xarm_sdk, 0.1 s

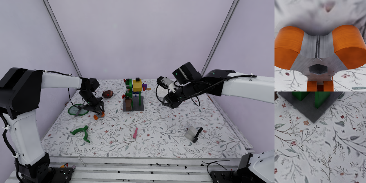R 297 -137 197, 41 39 -83, 71 -70 2, 48. L 334 254 47, -10 -34 -94, 97 -23 -2, 25. Camera -74 2 598, 74 3 -67, 2 -100 -2
right.set_servo_cartesian([297.1, -136.6, 196.6, 178.4, -34.3, 46.5])
right.set_gripper_position(432)
left.set_servo_cartesian([333.5, 253.9, 47.0, -179.0, 20.4, 76.8])
left.set_gripper_position(228)

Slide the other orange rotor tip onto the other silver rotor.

right.set_servo_cartesian([297.0, -136.7, 196.5, 178.5, -34.4, 46.5])
right.set_gripper_position(440)
left.set_servo_cartesian([332.7, 253.2, 45.8, -180.0, 29.1, 74.8])
left.set_gripper_position(0)
